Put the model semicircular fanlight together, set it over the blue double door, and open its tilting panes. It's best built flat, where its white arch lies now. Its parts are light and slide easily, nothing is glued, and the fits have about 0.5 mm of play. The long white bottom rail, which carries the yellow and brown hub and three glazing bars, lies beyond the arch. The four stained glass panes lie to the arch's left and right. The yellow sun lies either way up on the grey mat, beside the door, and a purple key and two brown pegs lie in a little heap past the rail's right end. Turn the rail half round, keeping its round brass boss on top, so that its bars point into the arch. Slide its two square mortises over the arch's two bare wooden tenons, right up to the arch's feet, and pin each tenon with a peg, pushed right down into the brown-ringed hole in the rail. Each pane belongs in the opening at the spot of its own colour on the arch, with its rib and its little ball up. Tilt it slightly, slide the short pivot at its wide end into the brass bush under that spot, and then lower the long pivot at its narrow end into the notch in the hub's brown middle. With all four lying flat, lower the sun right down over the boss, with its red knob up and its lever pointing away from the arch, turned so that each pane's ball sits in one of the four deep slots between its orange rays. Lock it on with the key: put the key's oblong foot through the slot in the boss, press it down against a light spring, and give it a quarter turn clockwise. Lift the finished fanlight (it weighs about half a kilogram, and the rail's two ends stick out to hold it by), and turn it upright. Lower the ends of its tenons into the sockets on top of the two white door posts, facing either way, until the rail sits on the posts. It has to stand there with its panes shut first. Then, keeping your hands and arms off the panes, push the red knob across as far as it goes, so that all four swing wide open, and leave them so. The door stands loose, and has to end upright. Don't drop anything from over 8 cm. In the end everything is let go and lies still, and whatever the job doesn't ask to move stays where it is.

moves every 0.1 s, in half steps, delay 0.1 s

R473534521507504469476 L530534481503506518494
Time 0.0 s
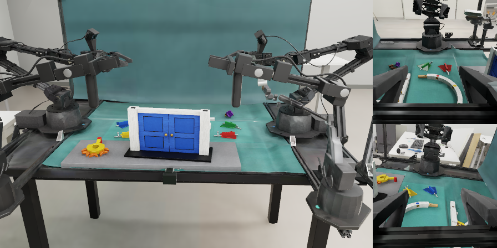C521 R535554543400504505504483598065 L449553546600503492492499400066

R448568543515510438476 L558566463505514534494
R428582564516512421487 L578582450507518542500
R425582569515508415500 L584578448506518539500
R425580564509502416500 L585576449508516536500
R426578562504500418500 L585574449510516534500
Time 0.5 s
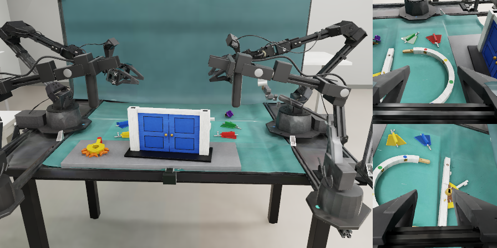C521 R522574554420558512493471595042 L464574536592535482481500402060

R426576562502496421500 L586570448507516530500
R426574562501492423500 L588570449506514528500
R425572564498490428500 L583566453508514521500
R426572567495488431500 L577560456507512516500
R431562563494488442500 L564542464505510510500
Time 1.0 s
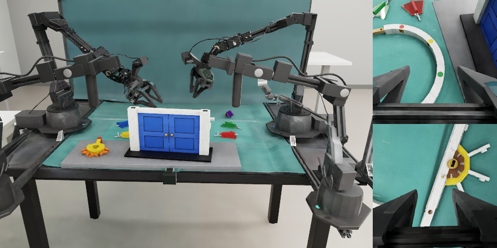C521 R505595566468595507471483594042 L481594525579557475470499404060

R436556557494488449500 L557530469503508507500
R446536549495490462500 L543512480
R454526540496492472500 L532498487501502498500
R467506531498494485500 L521486492
R475494522500496493500 L517478496
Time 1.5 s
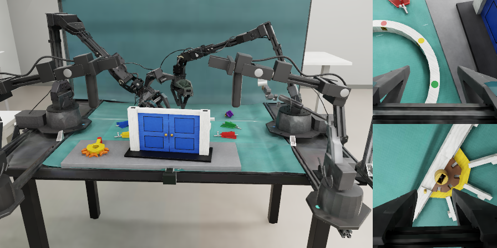C521 R495609575499600501460499592042 L487602521574562474467500406060

R484480514 L513476498
R489474510 L511476497497500493500
R492468509501500506500 L511476497497500493500
R492468509501500506500 L510476499496500495500
R493470507501500506500 L509478501
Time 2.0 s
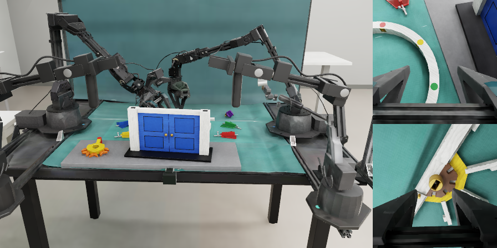C521 R494611576504600500459501591042 L488602520574562474467499406060

R493470507503500507500 L506482501
R495474504501500506500 L505486503
R495474504501500506500 L504490505
R497478505 L501494506
R497486501 L501496503
